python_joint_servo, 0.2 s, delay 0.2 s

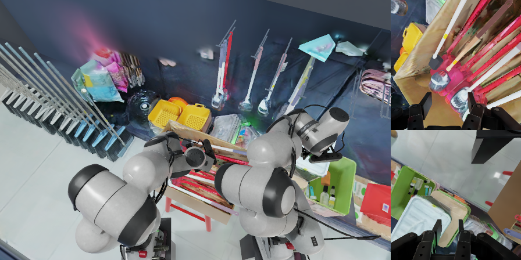R joints -79 -45 52 -161 38 124 118, 284 -490 944, -2 -6 -100, -1 100 -6, 30. L joints 9 -13 -49 -163 39 169 -5, 343 56 873, 40 3 -91, -87 -28 -40, 61. Camera -154 39 1988, 51 0 -86, -5 -100 -2
right.servo_j([-1.381, -0.789, 0.912, -2.816, 0.669, 2.167, 2.068])
right.gripper.move(0.030)
left.servo_j([0.165, -0.229, -0.851, -2.847, 0.681, 2.951, -0.091])
left.gripper.move(0.061)

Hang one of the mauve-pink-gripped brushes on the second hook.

right.servo_j([-1.514, -0.652, 0.922, -2.756, 0.598, 2.200, 2.024])
left.servo_j([0.276, -0.021, -0.986, -2.772, 0.922, 2.966, -0.110])
left.gripper.move(0.051)
